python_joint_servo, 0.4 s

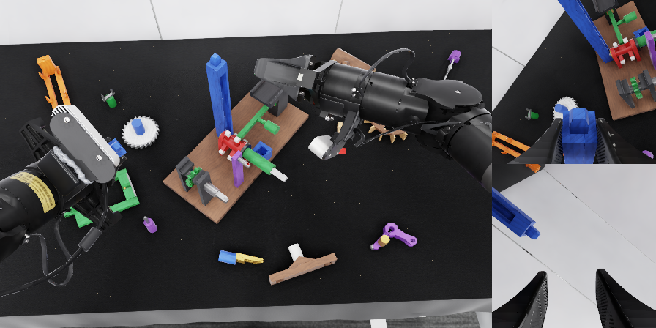R joints 16 85 -62 -83 -42 -57, 356 -42 287, 49 86 -16, -48 42 77, 34. L joints -38 55 -55 19 45 16, 263 173 251, 72 -28 -64, -66 -57 -49, 23. Camera 2 -3 704, 47 0 -88, -4 -100 -2
right.servo_j([0.277, 1.476, -1.090, -1.455, -0.736, -0.994])
right.gripper.move(0.034)
left.servo_j([-0.671, 0.966, -0.963, 0.336, 0.793, 0.281])
left.gripper.move(0.023)

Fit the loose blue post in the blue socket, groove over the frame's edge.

left.servo_j([-0.783, 1.010, -0.965, 0.528, 0.740, 0.425])
left.gripper.move(0.000)
